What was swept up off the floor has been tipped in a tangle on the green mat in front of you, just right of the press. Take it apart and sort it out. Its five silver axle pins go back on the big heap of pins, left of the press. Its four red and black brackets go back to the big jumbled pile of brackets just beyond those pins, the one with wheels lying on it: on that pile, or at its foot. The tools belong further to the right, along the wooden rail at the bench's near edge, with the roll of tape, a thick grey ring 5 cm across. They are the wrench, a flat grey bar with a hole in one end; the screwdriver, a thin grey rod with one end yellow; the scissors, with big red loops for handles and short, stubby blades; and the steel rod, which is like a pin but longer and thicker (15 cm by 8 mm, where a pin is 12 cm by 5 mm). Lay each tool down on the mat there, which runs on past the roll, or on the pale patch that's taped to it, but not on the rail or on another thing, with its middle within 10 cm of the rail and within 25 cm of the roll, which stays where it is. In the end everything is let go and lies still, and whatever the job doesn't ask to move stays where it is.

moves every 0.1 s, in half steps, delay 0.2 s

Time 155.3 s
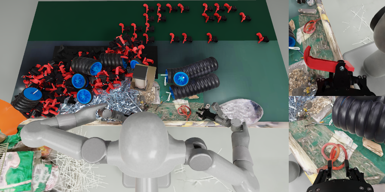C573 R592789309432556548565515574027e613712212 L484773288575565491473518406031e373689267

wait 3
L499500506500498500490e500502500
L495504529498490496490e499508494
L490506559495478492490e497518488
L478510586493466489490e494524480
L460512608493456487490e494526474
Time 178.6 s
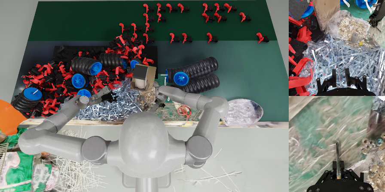C573 R522821327494599490418500558007e586711299 L441783339569562538549500413019e371690259

R498502498500500502492
R500502498500500500495
R502502498500500500495
R502502498500500500495
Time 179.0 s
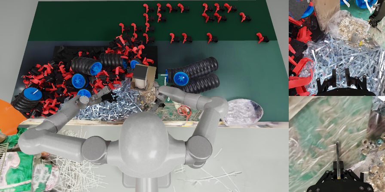C573 R522821326493599490418500558005e586711299 L441783339569562538549500413019e371690259

R500490498
R500478498
R500480502
R500478504
R500472500
R498468502
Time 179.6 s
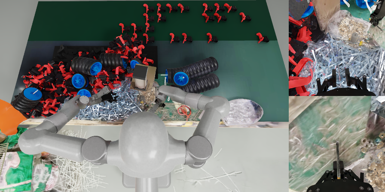C573 R522818326494599490418500557005e587709299 L441783339569562538549500413019e371690259

R498468502
R498476502
R498476504e503476508
R500472502e503470508
